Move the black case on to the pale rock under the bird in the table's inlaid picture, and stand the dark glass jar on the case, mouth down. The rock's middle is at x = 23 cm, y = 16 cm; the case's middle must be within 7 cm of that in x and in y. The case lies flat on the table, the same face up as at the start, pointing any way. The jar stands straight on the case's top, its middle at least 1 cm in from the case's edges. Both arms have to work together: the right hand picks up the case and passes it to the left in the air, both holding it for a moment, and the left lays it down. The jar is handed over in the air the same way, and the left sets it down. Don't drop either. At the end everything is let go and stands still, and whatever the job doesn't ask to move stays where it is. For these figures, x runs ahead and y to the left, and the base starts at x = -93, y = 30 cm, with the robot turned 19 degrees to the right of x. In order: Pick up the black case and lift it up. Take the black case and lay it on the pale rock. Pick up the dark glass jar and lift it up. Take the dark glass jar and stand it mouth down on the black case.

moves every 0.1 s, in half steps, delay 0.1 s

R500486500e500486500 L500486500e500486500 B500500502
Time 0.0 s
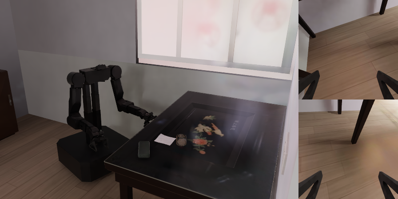C520 R407766697548554431426483435099e325741781 L513764793566551445429517431099e435741883

R501468499e501472499 L499476501e499472501
R501454499e501458499 L499462501e499458501
R501444499e500446500 L497450500e497448500
R501434499e501438499 L499442501e499438501
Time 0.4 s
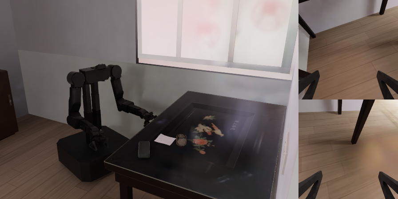C520 R407764697548554431426483435099e325739781 L513762793566551445429517431099e435739883

R501426499e500430500 L499434501e499430501
R501420499e500422500 L499424499e499422501
R503410497e500414500 L500418500e497416500
R504408498e501408501 L501418501e497408500
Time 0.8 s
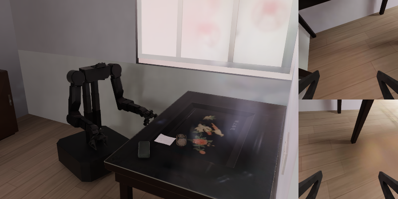C520 R407761697546556431426483436099e325736781 L512758793566553446429517431099e436737883

R506410500e504400504 L501418501e497400500
R507410501e506394505 L503418500e496392499
R508410500e507386507 L501418501e491384497
R508408500e509378508 L500418500e490378496
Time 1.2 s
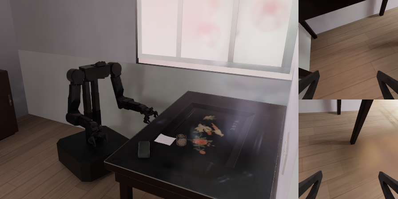C520 R406753697546556431425483436099e324732780 L512751794565553446430517431099e436733884

R508406500e510372512 L500416497e488370495
R508418497e512378514 L501430499e487378493
R510430495496498496500e513384515 L503444497e483384492
R508430497e513376515 L501440499e483376492
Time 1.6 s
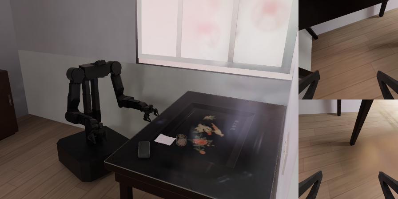C520 R406748698547556431426482436099e323730779 L512745794566552446430517431099e437730884

R507436498e513382515 L500446500e483382492
R506428497e513374515 L501438499e483374492
R506434497e513380515 L501446499e483380492
R507426495e513372515 L501436499e483372492
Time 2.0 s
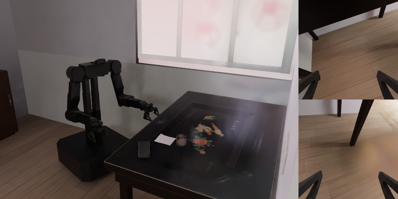C520 R406745698547556431426482435099e323727779 L512742794566552446430517431099e437727884

R506432497e513378515 L501442499e484378491
R507438495e513384515 L501448499e483384492
R508430497e513378515 L501440499e483376492
R507436498e513384515 L501448499e483382492
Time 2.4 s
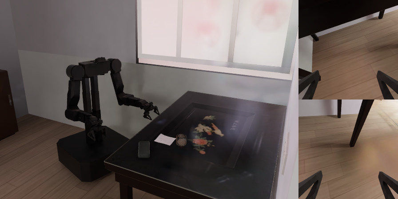C520 R406742697547555431426482435099e323724779 L512739794566552445430517431099e437724884

R507428498e513376515 L501440499e484374491
R507436498e513382515 L501446499e483380492
R507426498e513374515 L501438499e481372491
R507432498e513380515 L501444499e483378492
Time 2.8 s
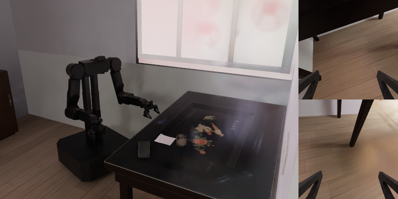C520 R406739698546556431426482435099e323720779 L512736794566552446430517431099e437721884

R508438497e513386515 L501448499e483384492
R508430497e513378515 L501442499e483376492
R507438498e513384515 L501446499e483382492
R507428498e515376516 L501438499e483374492
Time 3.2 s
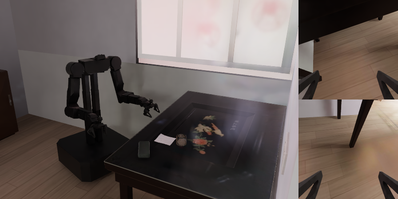C520 R406736697547555431426482435099e323717779 L512733794566552446430517431099e437718884

R507436498e513382515 L501446499e484380491
R507428498e513374515 L501438499e483372492
R507434498e513380515 L501444499e483378492
R508440497e515386516 L501448499e483384492
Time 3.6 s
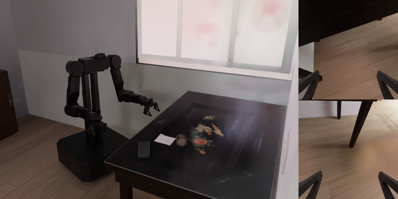C520 R406733697546556431426482436099e323715779 L512730794566553446429517431099e437715884

R508432497e515378516 L501442499e483376492
R507438498e513384515 L501448499e483382492
R507428498e513376515 L501438499e481374491
R506434497e515382516 L501446499e483380492
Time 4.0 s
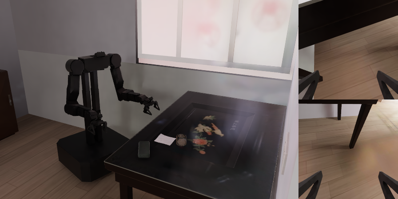C520 R406730697547555431426482435099e323712779 L512727794566552446429517431099e437712884

R507428498e515374516 L501438499e483372492
R507434498e515380516 L501444499e483378492
R508438497e515386516 L501450499e483384492
R506430497e515378516 L501442499e483376492
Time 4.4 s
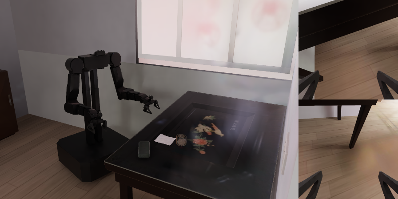C520 R406727698547556431426482435099e323709779 L512724794566552446429517431099e437709884

R506438497e513384515 L500446500e483382492
R507430498e513376515 L501438499e483374492
R507436498e515382516 L501446499e483380492
R507428498e515374516 L501436499e481372491
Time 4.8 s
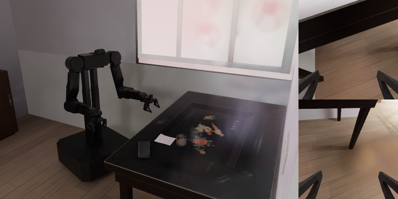C520 R406724697547556431426482435099e323705779 L512721794566553446429517431099e437706884

R506434497e513380515 L501444499e483378492
R507440498e515386516 L501448499e483384492
R507432498e515378516 L501442499e481376491
R507438498e513384515 L500448500e483382492
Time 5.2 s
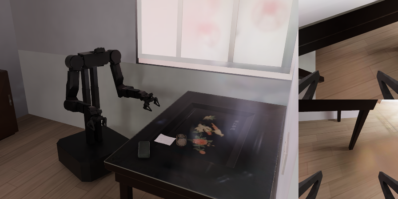C520 R406721697547555431426482435099e323703779 L512718794566552445429517431099e437703884

R507430498e515376516 L501440499e483374492
R506436497e515382516 L503446500e483380492
R506428497e515374516 L501438499e481372491
R507434498e515380516 L503444500e483378492
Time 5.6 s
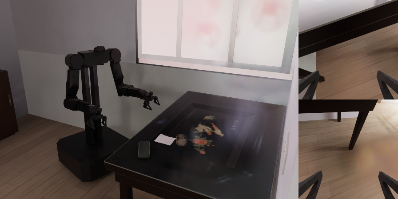C520 R406718698547556431426482435099e323699779 L512715794566552446429517431099e437700884

R508440497e515386516 L501450499e483384492
R508430497e513378515 L503442500e483376492
R507436498e513384515 L500448500e483382492
R507428498e515376516 L501440499e483374492
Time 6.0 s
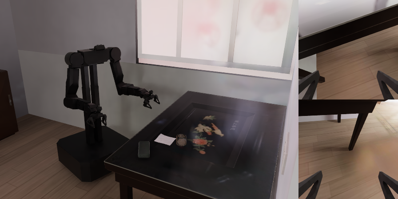C520 R406715698547555431426482435099e323697779 L512712794566552445429517431099e437697884

R507436498e515382516 L501446501e483380492
R506428497e515374516 L501438499e483372492
R506434497e515380516 L503444500e483378492
R507440498e515386516 L503448500e483384492
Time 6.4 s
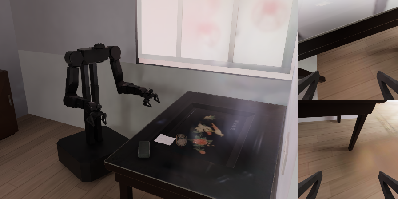C520 R406712698547556431426482435099e323693779 L512709794566553446429517431099e437694884

R507438498e515384516 L503448500e481382491
R506444497e513390515 L501454499e483388492
R506450497e513396515 L499460499e484394491
R504456498e513402515 L500468500e483400492
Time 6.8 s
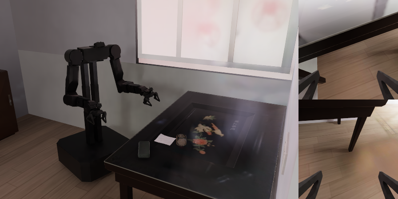C520 R407709697548554431426482435099e323691779 L512706794566551445429517431099e437691884

R503462500e513408515 L500472503e483406492
R503462500e513414515 L499474501e486412492
R504466501e513418515 L499472501e486418492
R503464500e510424512 L499470501e486424492
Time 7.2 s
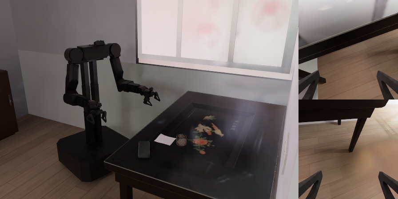C520 R407708697548554431426483435099e324687780 L513706794566552445429517431099e437688884

R500464500e507428510 L497468500e487430493
R501462499e506434508 L500468500e491434495
R500464500e506440505 L500466500e493440496
R500466500e504446504 L500466500e494444497
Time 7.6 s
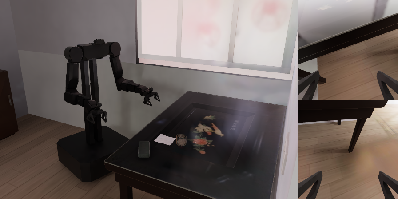C520 R407708697548554431426483435099e325685780 L513706793566552445430517431099e436685883

R500466500e503450503 L499466499e494450497
R500466500e503456503 L500466500e497456497
R500468500e501462501 L500468500e497462500
R500470500e501468501 L501470501e500468500
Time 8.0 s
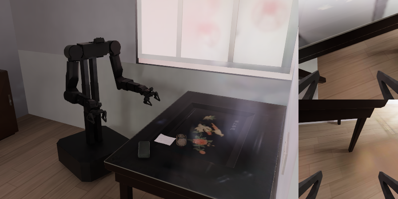C520 R407707697547555431426483435099e325682781 L513704793566552445430517431099e436682883

R500476500e500474500 L500476500e500474500
R500482500e501480501 L500482500e500480500
R501488501 L500488500
R501492501 L501492499
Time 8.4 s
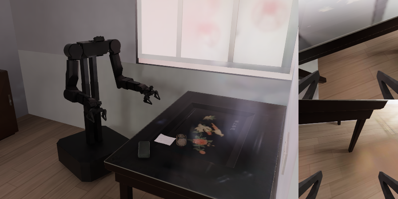C520 R407704697547555431426483435099e325680781 L513702793566552446430517431099e436680883

R503494500 L501494499
R501496501 L501494499
R503496500 L501496499
R503496500 L501496499
hold
R500496500 L500496500
L500496500
hold
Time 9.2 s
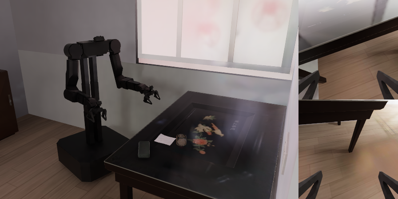C520 R407704697548554431426483435099e323679780 L513702793566552445430517431099e436680883

R485492502501492501500 L494488500501508501500
R472486504503482503500 L486480501501514501500
R441472499502470504500 L483460503503522500500
R415466497502462507500 L475454507504530501500
R404460498500456508500 L468444508507538501500
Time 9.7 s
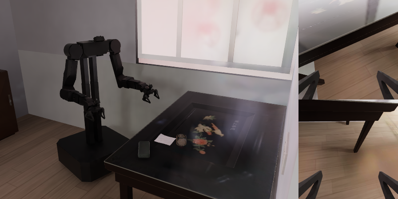C520 R403702699559557443439485422099e315675777 L509699793557555439421516440099e439678887

R405456499500450508500 L463438507507542501500
R408458502502448510500 L463434507506544500500
R405462499500450511500 L463436507507546501500
R407470498503450511500 L465438506508546500500
